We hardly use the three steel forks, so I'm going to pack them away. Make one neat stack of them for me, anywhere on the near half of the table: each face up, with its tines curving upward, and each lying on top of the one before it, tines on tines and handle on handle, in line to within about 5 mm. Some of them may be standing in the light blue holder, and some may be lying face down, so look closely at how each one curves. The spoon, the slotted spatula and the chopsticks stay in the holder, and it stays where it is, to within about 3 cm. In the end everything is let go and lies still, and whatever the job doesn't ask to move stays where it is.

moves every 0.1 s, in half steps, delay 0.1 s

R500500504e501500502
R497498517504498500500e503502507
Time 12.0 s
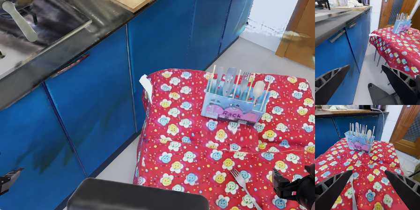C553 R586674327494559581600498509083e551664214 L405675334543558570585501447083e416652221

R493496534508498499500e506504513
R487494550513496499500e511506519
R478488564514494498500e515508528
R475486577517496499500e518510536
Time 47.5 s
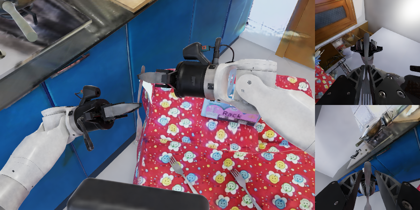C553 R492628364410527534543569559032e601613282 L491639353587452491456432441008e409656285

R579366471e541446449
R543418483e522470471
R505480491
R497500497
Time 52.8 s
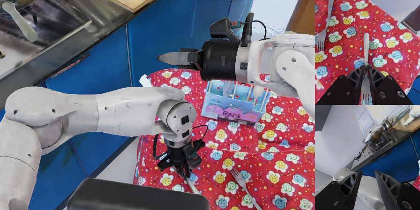C553 R503610360410527535543568559032e606606276 L522706337517595473415500447008e441619329

L503508497
L503508497
L501508497
L501508497
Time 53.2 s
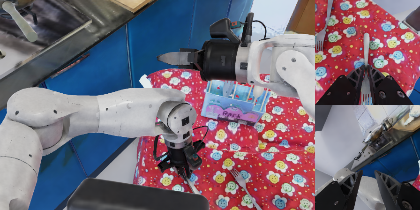C553 R503610360410527535543568559032e606606276 L523707337517595473415500447008e441620328

L501504497
hold
hold
hold
L501502497500502500525
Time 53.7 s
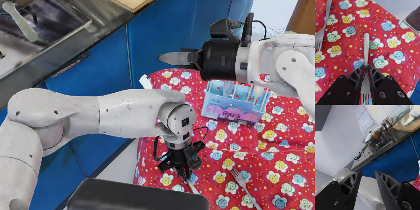C553 R503610360410527535543568559032e606606276 L523708337517595473415500447008e441620328

L501500497500500500525
L500500500500500500517
hold
hold
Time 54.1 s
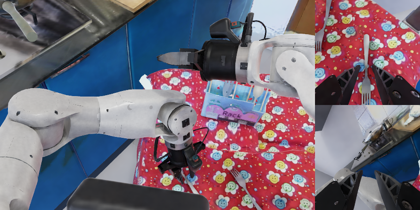C553 R503610360410527535543568559032e606606276 L523708336517595473415500448031e441620328

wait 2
L500488500
L500476500
L502468499
L502466499
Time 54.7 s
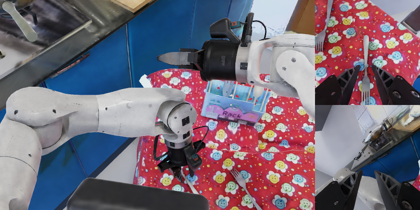C553 R503610360410527535543568559032e606606276 L522706336516595473415500447031e441619329

L502480499
L501492502
hold
hold
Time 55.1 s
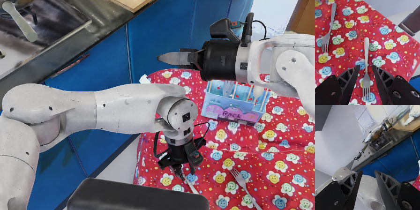C553 R503610360410527535543568559032e606606276 L523703336517595473415500448031e439617329

L502494504500502496500e491498500
L500478515504504485500e471492500
L502456530509508470500e444484496
L504430538514514459500e422476491
L505402535519518448500e405472483
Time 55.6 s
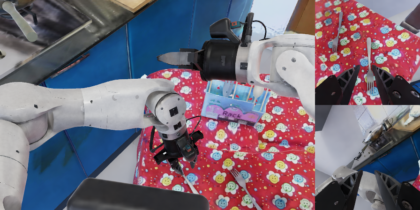C553 R503610360410527535543568559032e606606276 L523697341530592476414515452031e431615328

L502376523522520440500e393468471
L493356505523522437500e388466460
L486342482523526439500e394466449
L479340463522526442500e402468443
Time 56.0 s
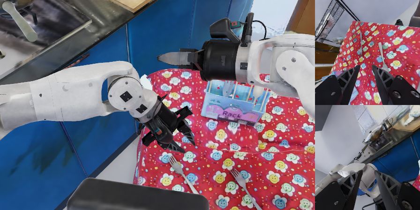C553 R503610360410527535543568559032e606606276 L522671345563575481423557469031e411609322

L475352450519524448500e417474441
L472376442516522458500e434480444
L477404447513518470500e451484454
L485442465508512483500e473490473
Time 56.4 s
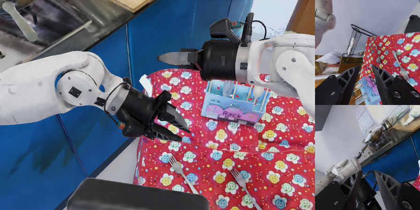C553 R503610360410527535543568559032e606606276 L516643335582552478444582489031e395604311

L495476485504506494500e491496489
L500494496
hold
hold
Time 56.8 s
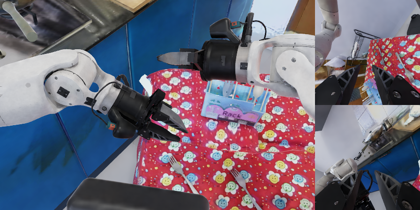C553 R503610360410527535543568559032e606606276 L515638332584549476448585493031e392603308

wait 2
R507528501499502492500e503502497
R531602506492508473500e506504489
R569694502486514449500e511506475
R614764487482516429500e515508465
R653790456479516418500e517508460
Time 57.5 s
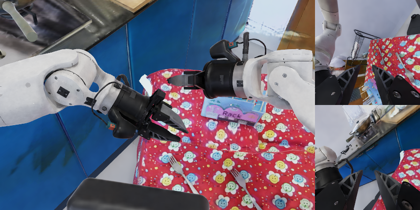C553 R513637361423551539564556552032e607607274 L515638332584549476448585493031e392603308

R599676461484508450500e510504474
R607660441484504450500e510504474
R656686422487502431500e513504466
R675694392481502427500e514504457
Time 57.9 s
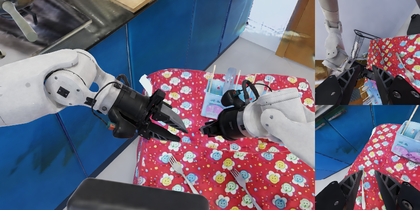C553 R539678353458583537587525543032e610608268 L515638332584549476448585493031e392603308

R634634403485498446500e510504467
R579576437490498467500e506502480
R533530470494500487500e503500492
R507506490
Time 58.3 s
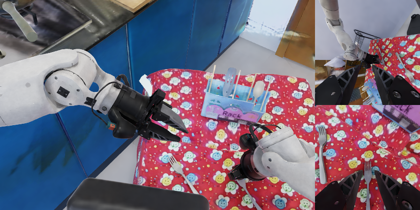C553 R563702337488595529591498542032e612608262 L515638332584549476448585493031e392603308

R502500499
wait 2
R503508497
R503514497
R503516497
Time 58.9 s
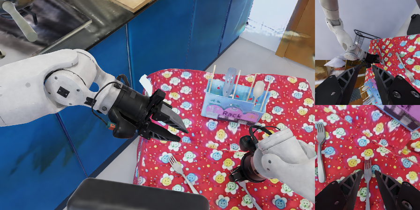C553 R563703337489595528591498542032e612608262 L515638332584549476448585493031e392603308

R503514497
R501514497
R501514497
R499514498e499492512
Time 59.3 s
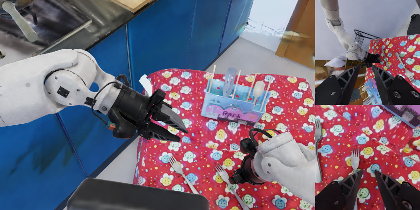C553 R564706336489595528591498542032e612609262 L515638332584549476448585493031e392603308

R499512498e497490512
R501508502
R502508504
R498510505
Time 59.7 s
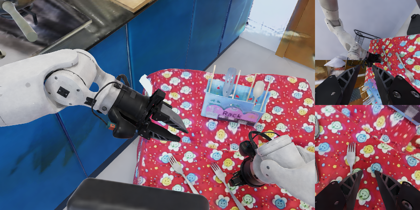C553 R564708336489595528591498542032e611608264 L515638332584549476448585493031e392603308

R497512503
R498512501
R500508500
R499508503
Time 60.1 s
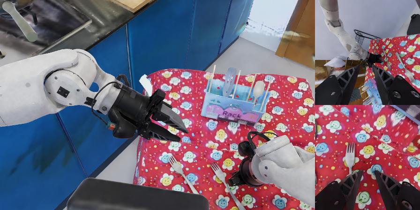C553 R564709336489595528591498542032e611609265 L515638332584549476448585493031e392603308

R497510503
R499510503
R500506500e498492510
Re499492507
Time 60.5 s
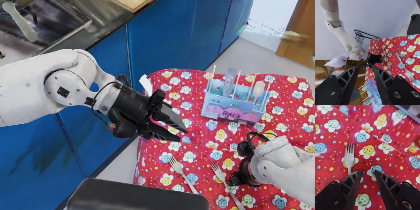C553 R564711337489595528591498542032e610609266 L515638332584549476448585493031e392603308

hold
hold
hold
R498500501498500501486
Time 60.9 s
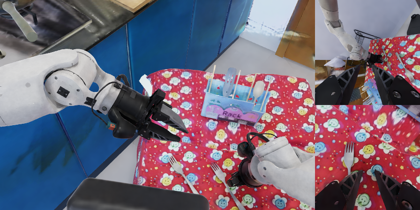C553 R564711337489595528591498542032e610608266 L515638332584549476448585493031e392603308

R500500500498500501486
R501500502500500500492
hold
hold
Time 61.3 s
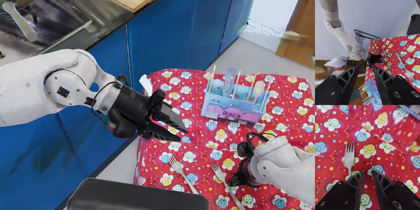C553 R563711337489596527591499542019e610608267 L515638332584549476448585493031e392603308

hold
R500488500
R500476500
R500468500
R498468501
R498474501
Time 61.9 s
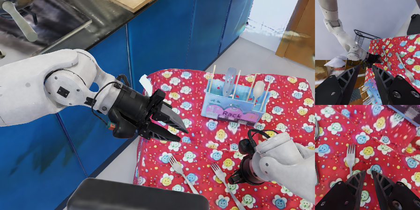C553 R564707337489596527591498542019e611607265 L515638332584549476448585493031e392603308

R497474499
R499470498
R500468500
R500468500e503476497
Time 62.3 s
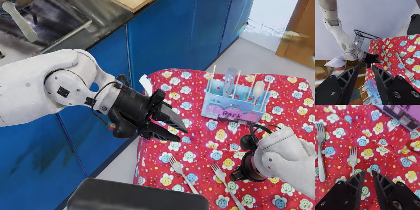C553 R564701337489596527591498542019e612605264 L515638332584549476448585493031e392603308

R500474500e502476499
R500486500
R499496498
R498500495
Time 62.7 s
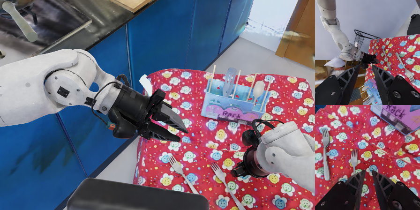C553 R564697338489595528591498542019e612602263 L515638332584549476448585493031e392603308

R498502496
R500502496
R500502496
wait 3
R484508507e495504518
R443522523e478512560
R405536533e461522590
